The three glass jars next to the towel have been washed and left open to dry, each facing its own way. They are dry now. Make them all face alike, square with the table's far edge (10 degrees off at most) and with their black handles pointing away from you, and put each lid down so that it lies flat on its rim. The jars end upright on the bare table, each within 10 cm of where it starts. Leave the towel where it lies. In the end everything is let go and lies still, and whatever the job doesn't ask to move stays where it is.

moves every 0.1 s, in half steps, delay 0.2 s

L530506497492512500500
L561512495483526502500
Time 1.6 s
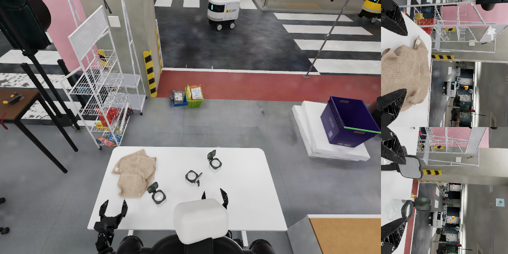C548 R537771372483495598598493517093e566751227 L396784360499507600600496501092e445751230

L549506494489520503500e445470464
L549506494489520503500e433464465
L570516491480530505500
L553508495486522505500
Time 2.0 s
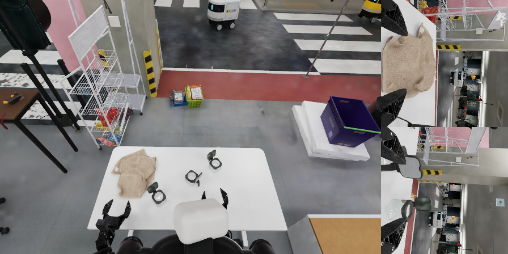C548 R537771372483495598598493517093e566751227 L406786359513516598599497487092e439748225

L553506495488522505500
L568514492484526506500e427460488
L549506496488520505500e428460490
L556512491486524505500
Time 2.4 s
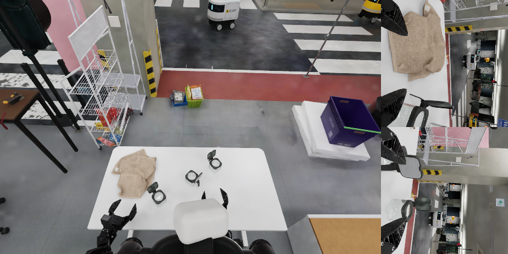C548 R537771372483495598598493517093e566751227 L417788358528527592596498471092e429742222

L566514490484528506500
L551506494490520506500
L547506495492518508500
L551512492488522507500
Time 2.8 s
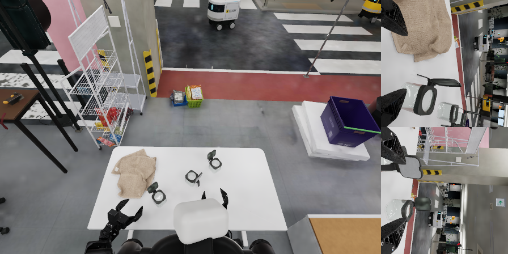C548 R537771372483495598598493517093e566751227 L428790357541536584590499456092e419737223

L551504494490522508500
L530502497495512505500
L527502499497510503500
L528506497495510505500
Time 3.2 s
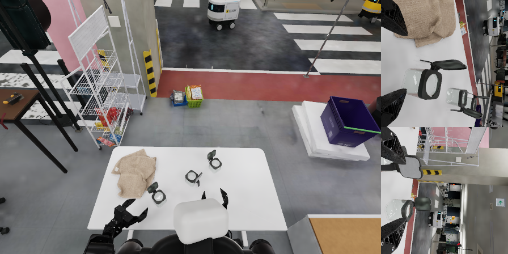C548 R537771372483495598598493517093e566751227 L436792356549543576584500446092e414735225

L527502499495510505500
L521500499497510503500
L517500498497508503500
L517502498497506503500
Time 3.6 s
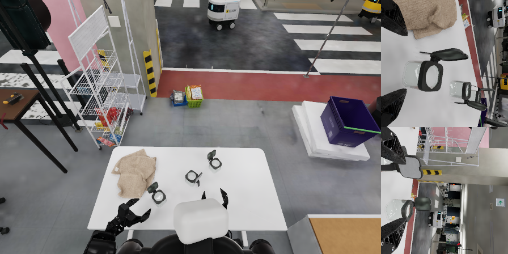C548 R537771372483495598598493517093e566751227 L441793355552547571580500440092e411735227

L516502500498506501500
L516502500498506501500
L513500499498506501500
L508500500
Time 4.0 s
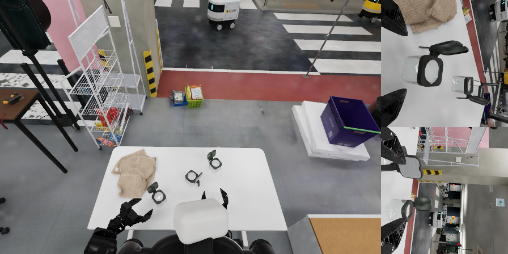C548 R537771372483495598598493517093e566751227 L444793355554550568578500437092e409734228

hold
hold
hold
hold
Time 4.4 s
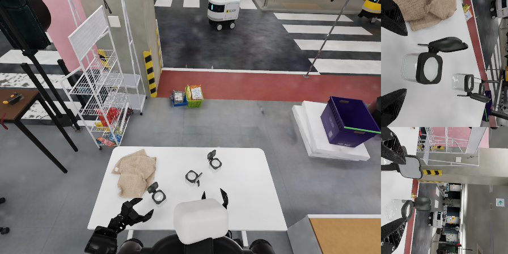C548 R537771372483495598598493517093e566751227 L445793355555550567577500436092e408735230

L522512512500506502500
L544524523500512502500
L550526531500512500500
L540524529500510498500
L530518522500508498500
L522514518500506500500
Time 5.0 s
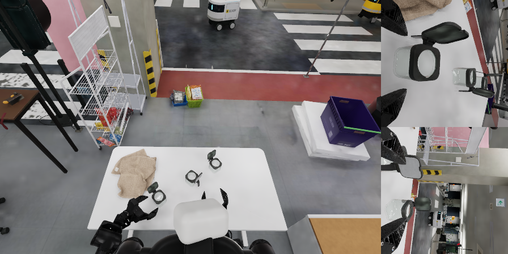C548 R537771372483495598598493517093e566751227 L453798360560551562572500430092e407739237

L519512515
L515512514500504500500
L510510511
L508506510
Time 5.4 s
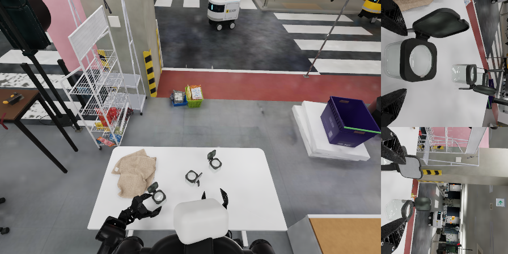C548 R537771372483495598598493517093e566751227 L457801363562551560569500428092e408741242

L508506508500502500487
L508506510500500500487
L508506510500500500490
L502504509500500500478
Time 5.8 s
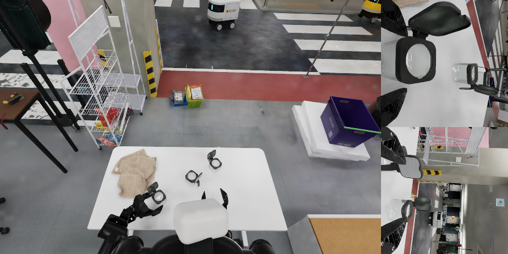C548 R537771372483495598598493517093e566751227 L459802365563551559568500427084e408743244

L499502506500500500482
L498502501500500500486
L500502500500500500490
L500502500500500500490
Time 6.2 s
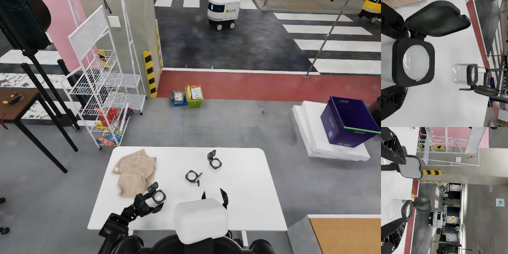C548 R537771372483495598598493517093e566751227 L459802366563551559568500427073e408743246

L500502500500498500490
L500492500500508500490
L500480498500516500490
L498480501502524500490
L499482506504528499490
L499492506502530500490
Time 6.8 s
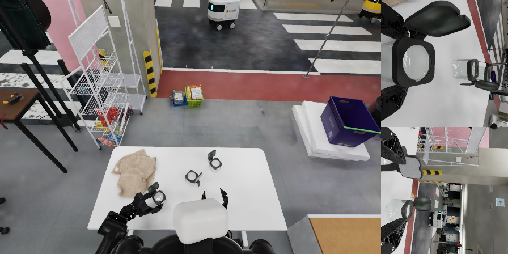C548 R537771372483495598598493517093e566751227 L460801365569551551560499420073e405742250

L501494504502534500490
L501494504502534500490
L499496506502532500490
L499496506502534499490
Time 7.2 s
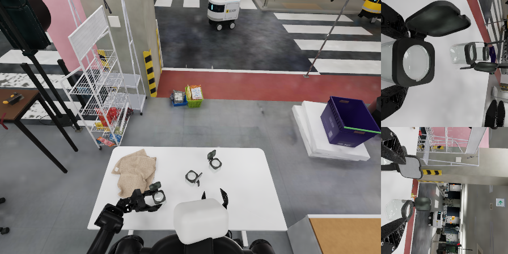C548 R537771372483495598598493517093e566751227 L460800364579551533539499408073e401741260

L499496506502534500490
L498500508502530500490
L500500506502530499490
L502506507500522498490
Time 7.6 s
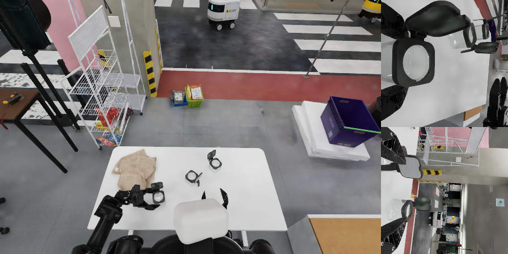C548 R537771372483495598598493517093e566751227 L460801364585551512515500401073e402741272

L504508509500514498490
L505510505502512499490
L505504505502506500490
L501504502
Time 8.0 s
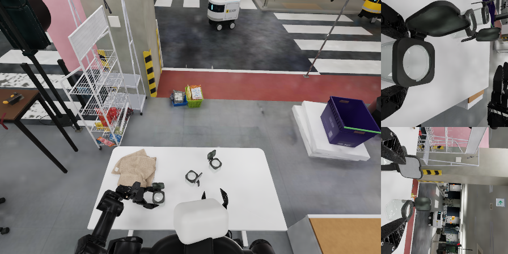C548 R537771372483495598598493517093e566751227 L460802364586550501501500400073e404742281

hold
hold
hold
hold
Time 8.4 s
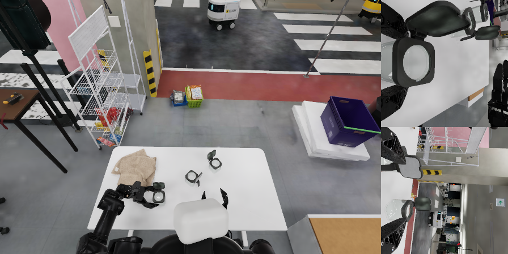C548 R537771372483495598598493517093e566751227 L460802364586550500500500400073e405743282

L500502498500500500514
L501502496500500500510
L497498495500500500517
L493492496500500498512
L473486500500500498508
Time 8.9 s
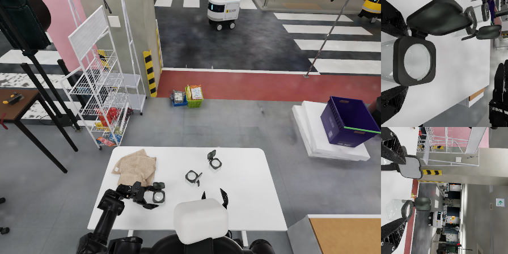C548 R537771372483495598598493517093e566751227 L460803364586551500500500400084e405742282

L457480500
L444468509
L440456516
L459432531
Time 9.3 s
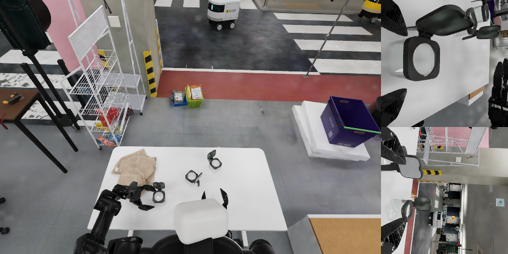C548 R537771372483495598598493517093e566751227 L453800363586551499500499400092e402740282

L477416542
L511416540
L535424532
L553446501e480480491
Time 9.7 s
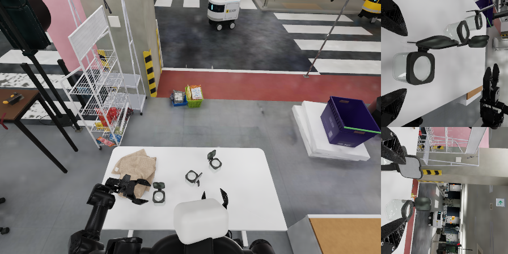C548 R537771372483495598598493517093e566751227 L448787370586551500501499400092e399736284

L559462478e476482473
L543490443
L528496429
L508500452
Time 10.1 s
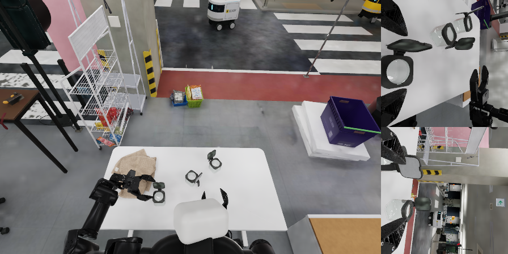C548 R537771372483495598598493517093e566751227 L458779367586550501501500400092e395733281

L502512457
L501518455
L502518457
L501520469
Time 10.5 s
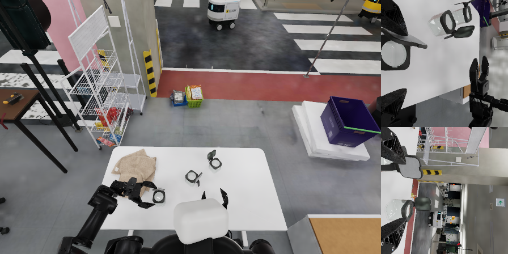C548 R537771372483495598598493517093e566751227 L459782357586551501501500400092e392731273

L501520480
L500522484
L501518486
L502510492
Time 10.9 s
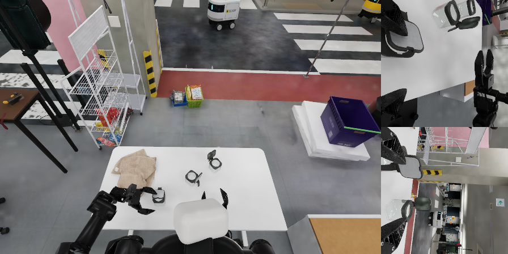C548 R537771372483495598598493517093e566751227 L459787352586551500500500400092e392731269

L501508494
L501508496
L501512496
L501512496
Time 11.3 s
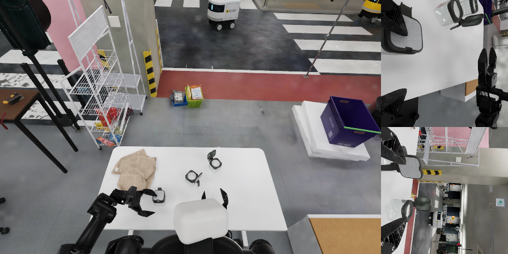C548 R537771372483495598598493517093e566751227 L459789350586551500500500400092e393732268

L503510497
L502510499
L500508498
L499508496
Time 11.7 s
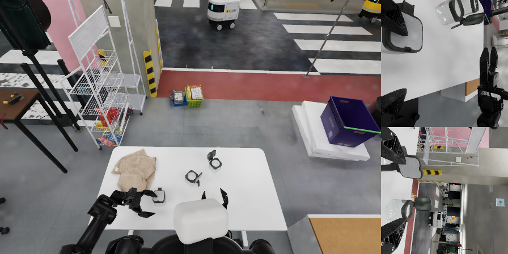C548 R537771372483495598598493517093e566751228 L460791350587550501500501400092e393733267

L499508496
L499506496
L499506496
L499508496
L499508496
L499506496
L499506496
L499508496
L499508496
L499506496
L499506496
R478514513496510501500 L493492496
R454528526493518502500 L489478495
R435528529493518504500e496524549 L486468497
R435530529489518503500e501524554 L475458500
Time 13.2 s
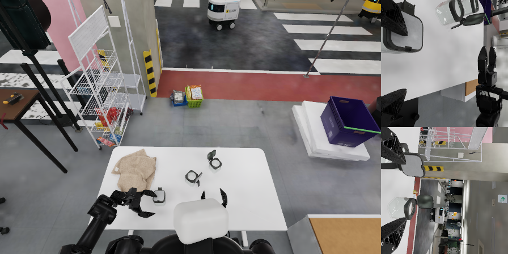C548 R534775374491498600599493509093e564752231 L458790350586551500501500400092e392732267

R431528530485516502500 L461456501
R445518523487512503500 L465466501
R449516522484512504500e498518557 L456474501
R451526525478516505500e502522577 L440476500
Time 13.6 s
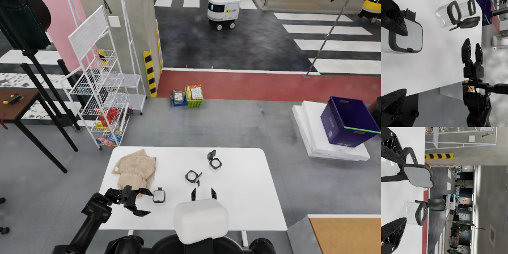C548 R524781380505508600600495496093e562757241 L452783350586551500501500400092e389727266

R455508522487508503500 L452482502
R458504520484508504500 L481490503
R460522519471514507500e497512588 L498494500
R450510527471512509500e500508609 L500494500
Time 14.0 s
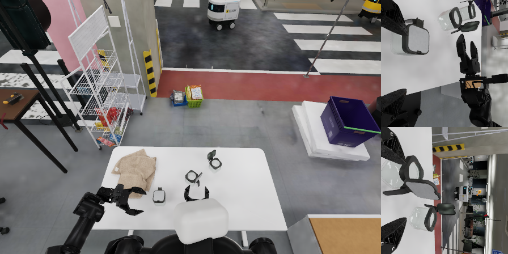C548 R517788383515524596599496485093e561760255 L444780350586551500501500400092e388725266

R456504528474510506500 L500494500
R473498518487504503500 L500494500
R477498517488504505500 L500494500
R479514509480508507500e504490575
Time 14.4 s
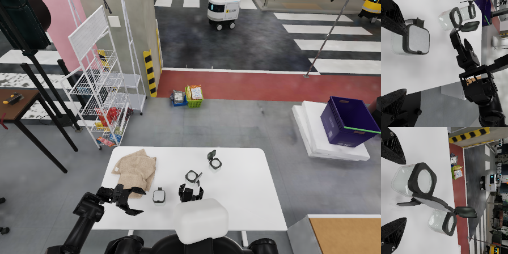C548 R509790387521542588598498478093e560760272 L444780350586551500501500400092e388725266

R479502517483506504500e503486579
R488496514492502500500
R491500510493502502500
R486508505489502503500
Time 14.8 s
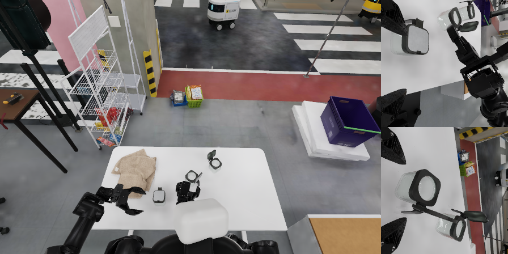C548 R506792389523553581596499473093e560758283 L444779350586550500500500400092e387725266

R487502509489504503500
R487502509491504504500
R485502509491504504500
R488502505491502502500
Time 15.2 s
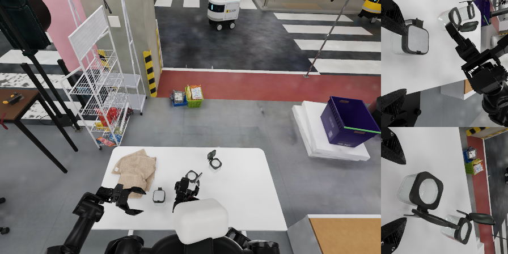C548 R504794390523561576596500471093e560756290 L444779350586550500500500400092e387725266

R494496507
hold
hold
hold
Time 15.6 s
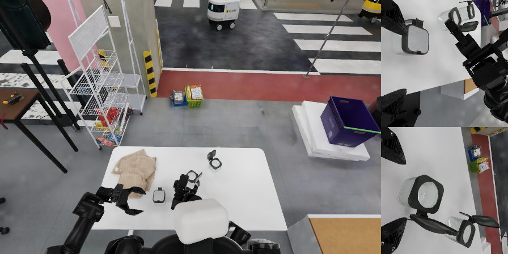C548 R503794391524564573595500470093e559754296 L444779350586550500500500400092e387725266

R504518517500510500500
R510530533500516500500
R512522534500512498500
R510516527500508498500
R509516523
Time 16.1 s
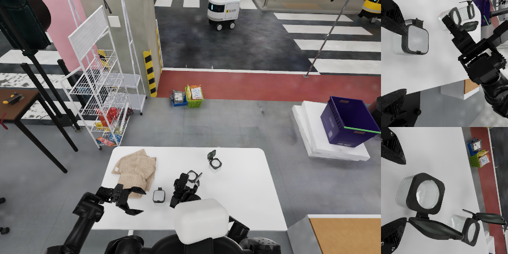C548 R504799395529565571592500462093e559751301 L444779350586550500500500400092e387725266

R509512521500502498500
R504512516500504500500
R503508513
R505504512502500499488
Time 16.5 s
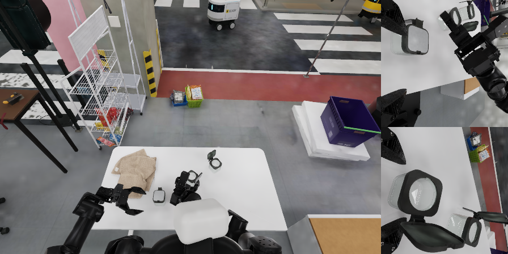C548 R506803399531565569591500459093e559748306 L444779350586550500500500400092e387725266

R506508510502500500488
R508510510500500500491
R506506508
R503500505500502500481
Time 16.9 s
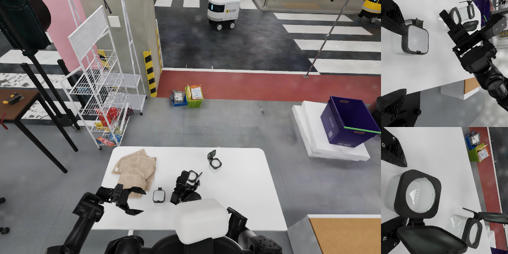C548 R507804400532564570591500459082e558747308 L444779350586550500500500400092e387725266

R504500501500502500481
R502500500500500500485
R502500500500500500489
R502500500500500500489
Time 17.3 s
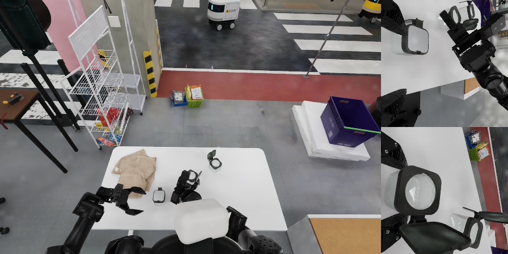C548 R507804401532564570591500458075e559746309 L444779350586550500500500400092e387725266

R502500500500500500489
R502488499500490500490
R503478497500482500490
R502478499502474500490
R497484497504468501490
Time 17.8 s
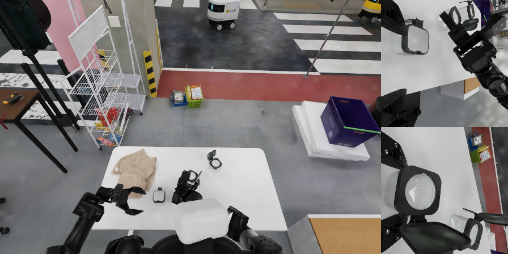C548 R508803400528565571593498464075e564746309 L444779350586550500500500400092e387725266

R500492494502466500490
R500494492502464500490
R500490494502464500490
R501492494502464500490
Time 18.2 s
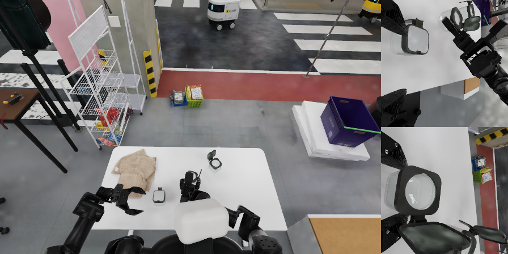C548 R507802398509564576599499489075e578745309 L444779350586550500500500400092e387725266

R499490496501464502490
R502492492502464500490
R501492494502464500490
R501492494502464500490
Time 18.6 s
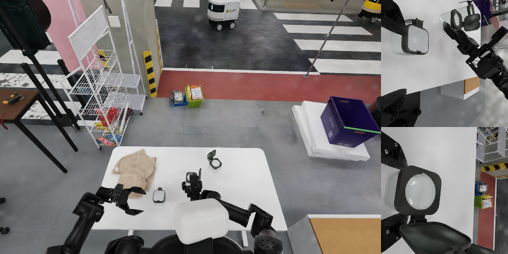C548 R507802395488565575599500516075e591741309 L444779350586550500500500400092e387725266

R503490497502466500490
R503490497502466500490
R503492497504464499490
R503492497504464499490
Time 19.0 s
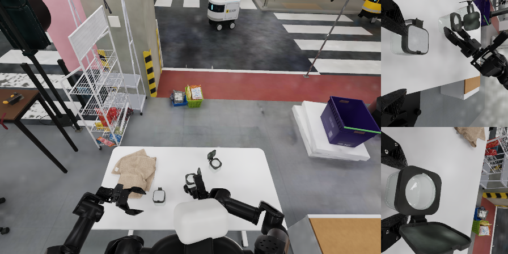C548 R507803393468565569591501542075e601735310 L444779350586550500500500400092e387725266

R501492494502464500490
R503490497502464500490
R505492497502466499490
R507494498502466499490
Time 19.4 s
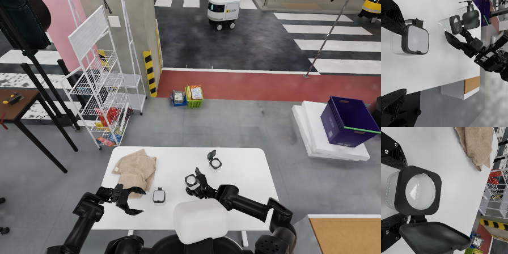C548 R507802390450564558576501565075e608729311 L444779350586550500500500400092e387725266

R503494497502464500490
R506494500502466500490
R504494499502466500490
R503494497502466500490
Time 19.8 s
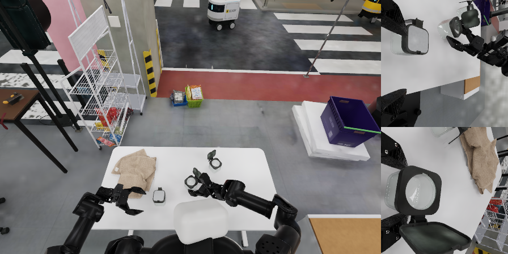C548 R507802387436564542556501583075e611724313 L444779350586550500500500400092e387725266

R505496497502466499490
R503496497502466499490
R499494498502464500490
R499494498502464500490
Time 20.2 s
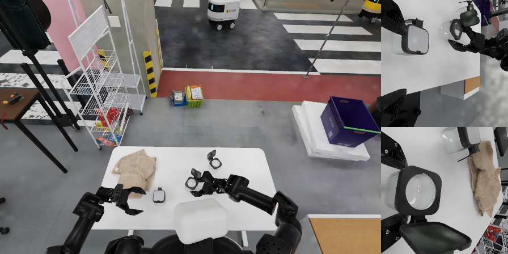C548 R508802385428565524532500595075e610721316 L444779350586550500500500400092e387725266

R500496498502466500490
R501496496502466500490e471506517
R501500496502466500490
R499500498501468502490
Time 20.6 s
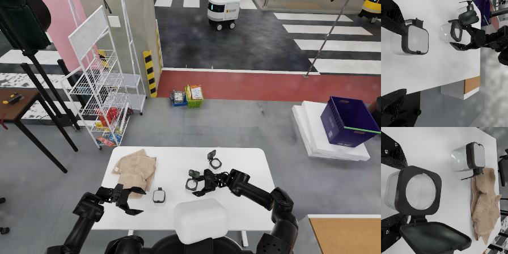C548 R509802382424565504505500600075e606720319 L444779350586550500500500400092e387725266

R498506500502478500490
R500510502500486500490
R498510500500488500490
R498508501502492500490
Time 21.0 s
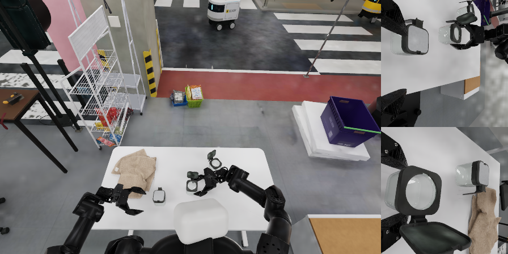C548 R509804381424564490487500599075e599722322 L444779350586550500500500400092e387725266

R496504499
hold
hold
hold
